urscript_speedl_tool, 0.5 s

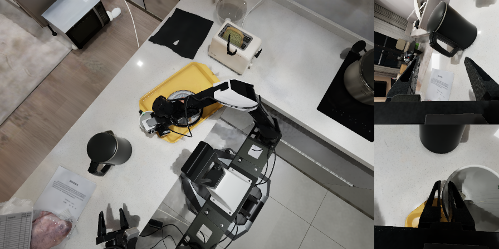R -161 791 152, -71 65 -27, -42 -8 91, 10. L -263 683 -162, -32 25 91, 59 81 -1, 67. Camera 911, 0 98 22, 100 0 0

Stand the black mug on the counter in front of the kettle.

speedl(in_tool([0.045, -0.114, 0.039, 0.00, 0.00, 0.00]), a=5) # right
rq_move(255) # right
speedl(in_tool([0.000, 0.000, 0.000, 0.00, 0.00, 0.00]), a=5) # left
rq_move(83) # left
